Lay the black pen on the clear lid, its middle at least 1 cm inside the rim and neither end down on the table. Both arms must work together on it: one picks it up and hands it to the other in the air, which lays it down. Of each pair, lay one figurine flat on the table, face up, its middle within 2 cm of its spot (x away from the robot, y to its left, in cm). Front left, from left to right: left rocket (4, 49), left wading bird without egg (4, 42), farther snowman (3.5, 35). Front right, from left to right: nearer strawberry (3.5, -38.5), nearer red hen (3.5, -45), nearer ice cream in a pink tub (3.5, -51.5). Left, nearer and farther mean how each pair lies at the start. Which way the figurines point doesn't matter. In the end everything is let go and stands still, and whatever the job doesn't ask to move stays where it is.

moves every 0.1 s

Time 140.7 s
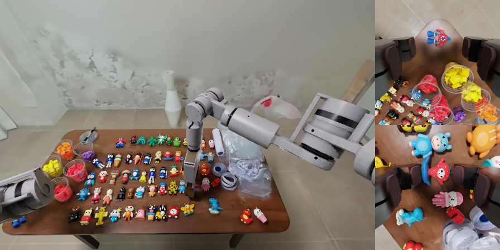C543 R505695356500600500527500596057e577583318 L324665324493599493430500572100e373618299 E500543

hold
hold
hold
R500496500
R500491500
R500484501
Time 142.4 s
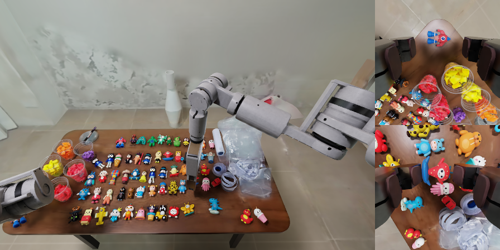C543 R506682357498600505524496597057e585576321 L324665324493599493430500572100e373618299 E500543

R522493500506495501500e540488509
R530497488504494500500e544486507
R536501473502493500500e548484505
R545507461500494499500e550482503
R550510450497494498500e547482499
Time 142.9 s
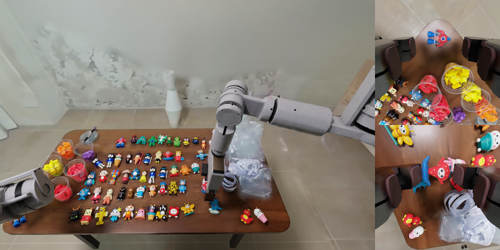C543 R524682343496600508513493599057e608568324 L324665324493599493430500572100e373618299 E500543

R552511445495495497500e542484497
R548509447494497497500e535486496
R538507457495498497500e526489496
R523504473497499498500e515494497
R510501490e507497499
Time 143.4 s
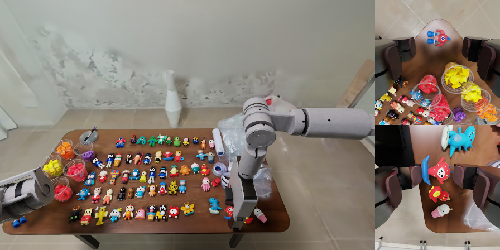C543 R543686321501600500508500600057e623562323 L324665324493599493430500572100e373618299 E500543

R502500498
hold
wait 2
R499506500
R499512501
R499510501
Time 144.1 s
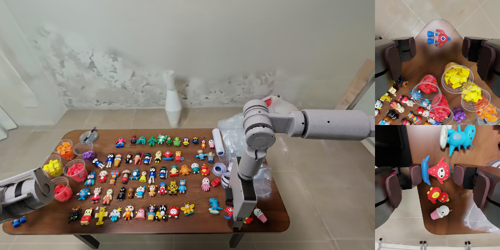C543 R543688322500600500508500600057e623563323 L324665324493599493430500572100e373618299 E500543

R499510500
R499513499
R500510499
R501507499
R500507500
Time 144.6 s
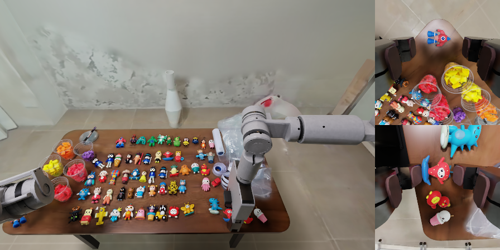C543 R543693322500600500508500600057e622566323 L324665324493599493430500572100e373618299 E500543

R500505500
R500503499
R500502499500500500514
R500501500500500500514
R500500500500500500514
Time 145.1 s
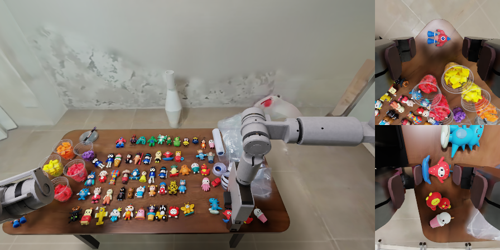C543 R543694322500600500508500600071e622567322 L324665324493599493430500572100e373618299 E500543

R500500500500500500516
R500500500500500500509
R500500500500500500507
hold
R500499500
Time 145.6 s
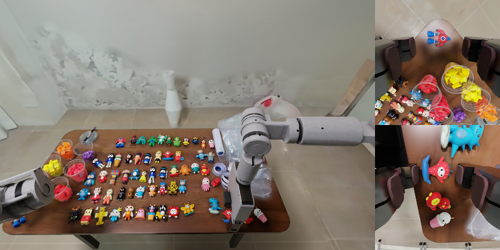C543 R543694322500600500508500600083e622567323 L324665324493599493430500572100e373618299 E500543

R500495500
R500492500
R500484500
R500475501
R500480501500500500522
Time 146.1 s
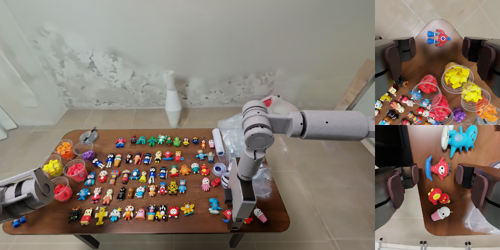C543 R542687322500600500508500600090e622563323 L324665324493599493430500572100e373618299 E500543

R500487501500500500521
R500489500500500500506
R500489500
R500494501
hold
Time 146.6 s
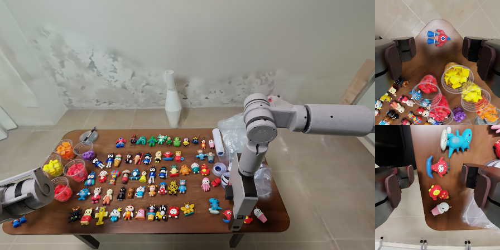C543 R542683322500600500508500600101e623560323 L324665324493599493430500572100e373618299 E500543

hold
hold
L501499506500501501500e501499501
L504498523501506501500e501496504
L509496545502511502500e502492509
L518494563502515503500e503488513
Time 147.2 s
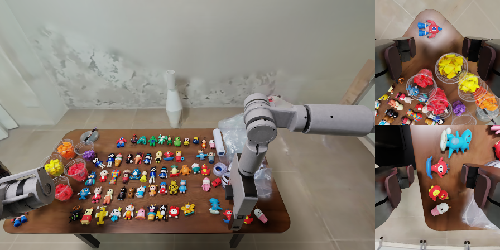C543 R542683322500600500508500600101e623560323 L327664338490599496439497579100e374616302 E500543

L530494574501519503500e504484516
L543496578501521503500e506482518
L555499576500521503500e508480518
L565502569499520503500e509478519
L567506555498518503500e509478518
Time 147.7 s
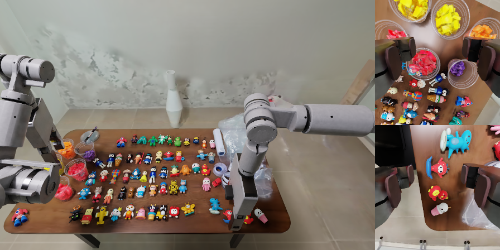C543 R542683322500600500508500600101e623560323 L355664378484599501473495596100e377605311 E500543

L566509542498515503500e510478516
L559512528497512502500e509479515
L549514518497510502500e509481513
L536513509497506502500e508484510
L525510504497504502500e507487508
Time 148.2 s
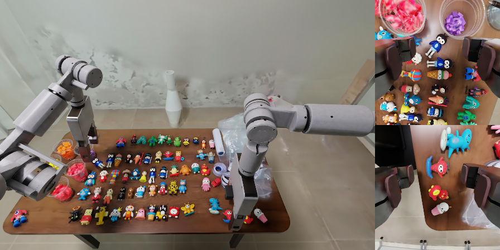C543 R542683322500600500508500600101e623560323 L382671390481598499491499600100e381596318 E500543

L514506502498502502500e505491505
L504502501e502497502
hold
hold
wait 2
L499503499500499499475
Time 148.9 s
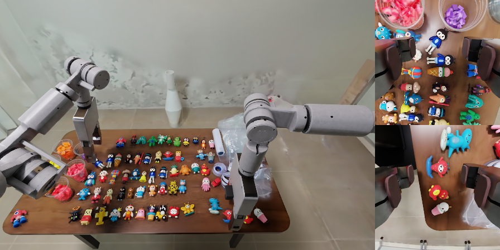C543 R542683322500600500508500600101e623560323 L384672390480598498492500600088e382594319 E500543

L497507499500498499475
L495509498
L497506498500499499500
L498506499
L498508500
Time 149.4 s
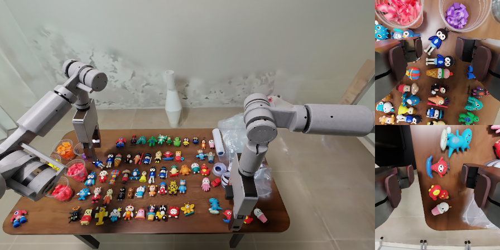C543 R542683322500600500508500600101e623560323 L384675390482598498490500600075e381596318 E500543

L498509499
L498509499
L498510500
L498510500
L498509499
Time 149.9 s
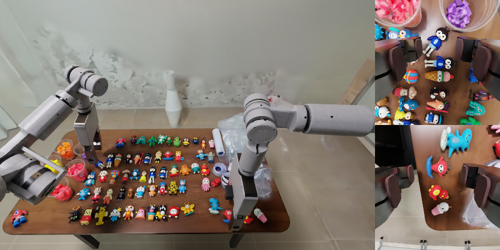C543 R542683322500600500508500600101e623560323 L383680390482598498490500599075e381598317 E500543

L498506499
L498506499
L498506499
L498506499
L499506500
